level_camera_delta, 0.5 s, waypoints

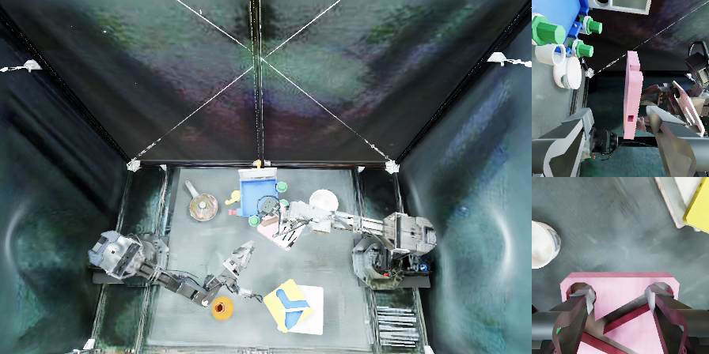R 84 989 243, 5 100 0, -58 3 -81, 53. L -57 1015 205, 70 0 71, 0 -100 0, 56. Camera 1241, -1 91 41, 100 1 0

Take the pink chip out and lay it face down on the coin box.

R465520496497521501483 L500499500500500500501
